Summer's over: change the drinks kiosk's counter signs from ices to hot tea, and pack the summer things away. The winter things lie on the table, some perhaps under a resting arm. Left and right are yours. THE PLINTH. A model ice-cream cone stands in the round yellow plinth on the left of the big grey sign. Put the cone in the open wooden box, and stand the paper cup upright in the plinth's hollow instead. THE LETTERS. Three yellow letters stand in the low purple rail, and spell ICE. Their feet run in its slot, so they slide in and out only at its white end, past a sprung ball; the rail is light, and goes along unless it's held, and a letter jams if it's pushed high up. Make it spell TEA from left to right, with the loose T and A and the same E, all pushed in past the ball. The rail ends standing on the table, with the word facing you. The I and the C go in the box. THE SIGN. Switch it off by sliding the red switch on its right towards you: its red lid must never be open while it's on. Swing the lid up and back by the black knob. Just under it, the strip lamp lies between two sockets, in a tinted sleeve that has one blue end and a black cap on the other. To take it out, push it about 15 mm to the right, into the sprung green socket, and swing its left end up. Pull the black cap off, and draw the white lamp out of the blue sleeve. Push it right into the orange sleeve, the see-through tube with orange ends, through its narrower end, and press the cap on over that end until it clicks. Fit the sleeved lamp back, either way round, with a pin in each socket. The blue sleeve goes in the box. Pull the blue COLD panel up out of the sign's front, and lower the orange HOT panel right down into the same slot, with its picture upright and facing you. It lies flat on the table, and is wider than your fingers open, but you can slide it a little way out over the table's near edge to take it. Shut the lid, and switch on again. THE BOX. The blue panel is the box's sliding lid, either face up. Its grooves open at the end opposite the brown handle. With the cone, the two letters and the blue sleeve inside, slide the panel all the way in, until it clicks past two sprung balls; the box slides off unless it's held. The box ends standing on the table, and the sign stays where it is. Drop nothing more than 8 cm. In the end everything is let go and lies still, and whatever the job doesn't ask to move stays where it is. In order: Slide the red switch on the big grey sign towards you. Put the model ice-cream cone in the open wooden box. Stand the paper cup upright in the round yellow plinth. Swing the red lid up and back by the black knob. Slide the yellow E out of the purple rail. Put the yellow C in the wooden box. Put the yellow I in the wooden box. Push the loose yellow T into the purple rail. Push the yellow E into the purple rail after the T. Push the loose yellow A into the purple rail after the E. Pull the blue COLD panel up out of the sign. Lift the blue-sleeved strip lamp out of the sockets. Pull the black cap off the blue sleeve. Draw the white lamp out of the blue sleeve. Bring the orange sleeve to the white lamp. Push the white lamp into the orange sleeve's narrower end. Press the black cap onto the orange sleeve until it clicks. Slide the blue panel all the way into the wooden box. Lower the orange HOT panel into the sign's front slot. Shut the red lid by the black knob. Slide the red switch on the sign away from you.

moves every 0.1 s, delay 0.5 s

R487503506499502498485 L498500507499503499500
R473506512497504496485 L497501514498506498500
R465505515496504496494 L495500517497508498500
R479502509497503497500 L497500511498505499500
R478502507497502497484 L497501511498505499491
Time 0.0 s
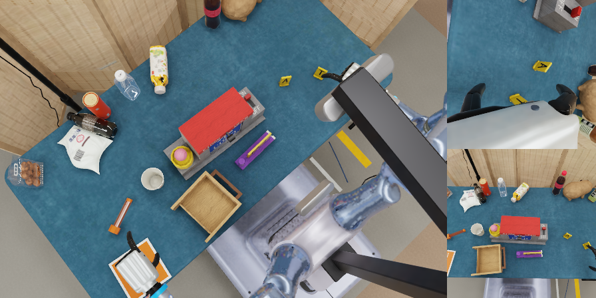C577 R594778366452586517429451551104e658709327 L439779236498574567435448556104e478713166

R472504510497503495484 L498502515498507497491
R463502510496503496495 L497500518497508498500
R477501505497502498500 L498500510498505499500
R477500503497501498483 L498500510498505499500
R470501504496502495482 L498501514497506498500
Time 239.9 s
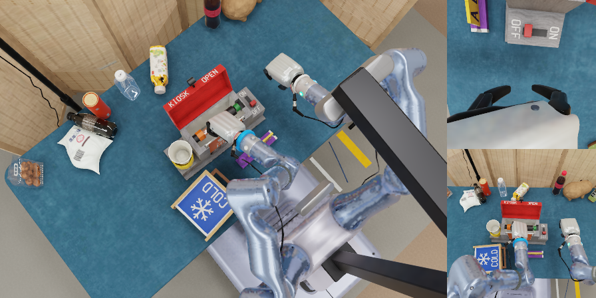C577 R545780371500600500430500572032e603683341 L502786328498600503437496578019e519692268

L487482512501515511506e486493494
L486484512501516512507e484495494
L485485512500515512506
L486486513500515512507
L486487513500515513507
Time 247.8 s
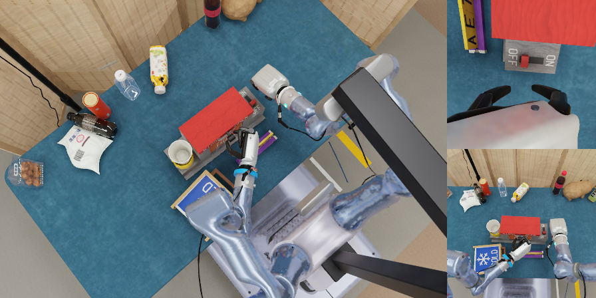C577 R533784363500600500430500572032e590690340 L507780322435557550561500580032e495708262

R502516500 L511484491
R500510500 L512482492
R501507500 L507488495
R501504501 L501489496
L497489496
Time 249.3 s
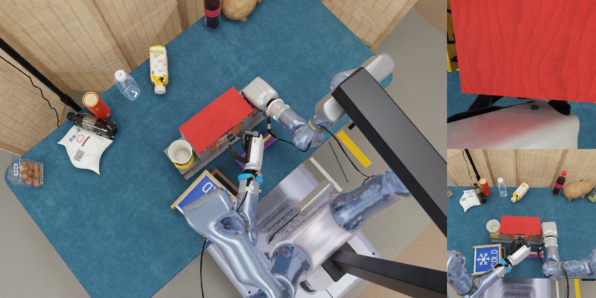C577 R527798359500600500430500572032e582704338 L509770317435558549560500580033e495700261

R496500504 L486499494499498498507
R492499509 L473499488497496495507
R491499511 L465500484496494495509
R490498511 L466500484496494495507
R490498511 L466501483496494494509
R489497511 L466501483496494494508
R491497509 L468501480496495494509
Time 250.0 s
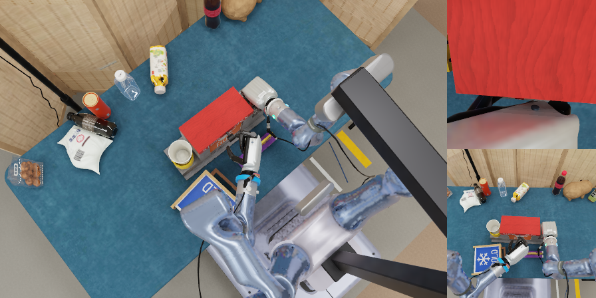C577 R527799360500600500430500572032e582704338 L506769315436560547559499581036e493697259

R493497507 L469501478496495495508
R499497500 L470501476497494495509
R504496493 L472500476497494495507
R506485494 L473500474496494495507
R505473498 L473499473496494495505
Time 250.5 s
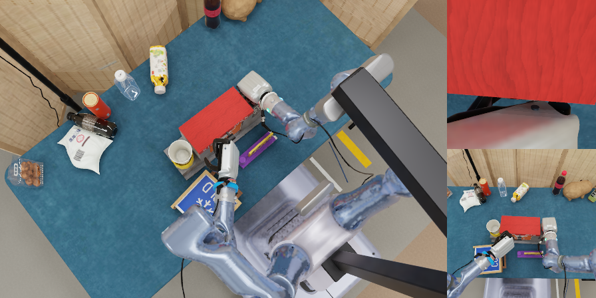C577 R523799365500600500430500572032e582703338 L489769307439571536550498587045e484689250

R508464504 L476499473497494495500
R511464504 L477499473497495496500
R509475504 L485500481498497498500
R514479504500500500516 L486501483499497499500
R521480505499500500516 L486501482499497497500
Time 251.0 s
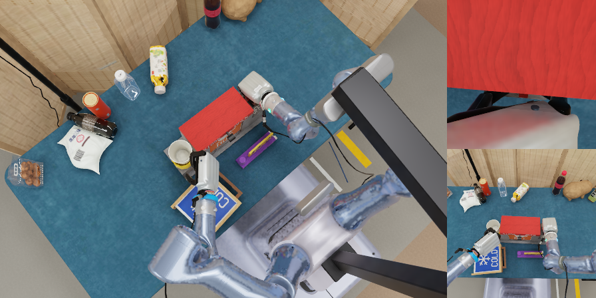C577 R524796364500600499430501572032e583701339 L475769295444579526541498591053e478682239

R523480509500500500508 L483500481498496497500e496494482
R513488505 L490500489
R511491503501500500518 L493501491499498499500
R512491503500500500518 L494502491
R513490505500501500510 L492502490499498499500
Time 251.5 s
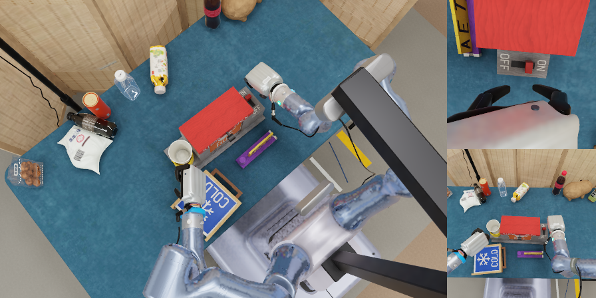C577 R530782366500600500430500572037e590688339 L467769284448583519534499594053e475678230

R510491504 L493501492
R508493502 L494500494
R507495502 L495501494500499499500
R506495502 L496501495
R506495502 L496501495
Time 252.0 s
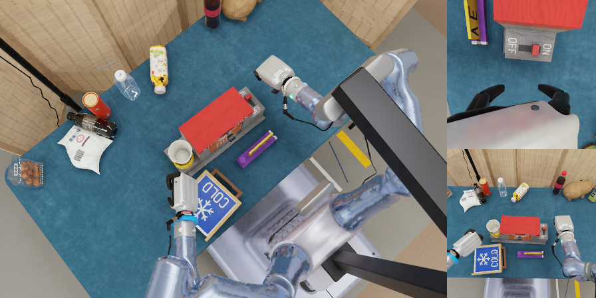C577 R538776368500600500430500572053e599682340 L462769278450585516530500595053e474677225

R506495502 L496500495499499499500
R506496501 L496500496
R503498501 L497500498
hold
hold
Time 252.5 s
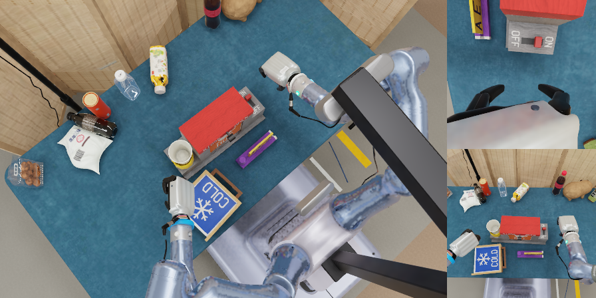C577 R541774369500600500431500572053e603678339 L460770275452586515529499596053e474677223

hold
hold
R487506498500500501490
R474513495500499501490
R470515491
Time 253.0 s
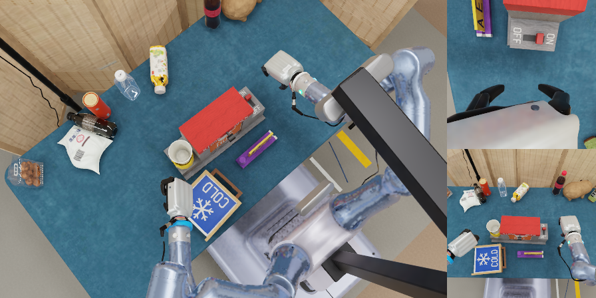C577 R543773370500600500431500572053e604678339 L459769274452587514528500596053e474676223

R470514490500499500493
R468515490500500500494
R469515488
R479521491
R488526494
R493523496
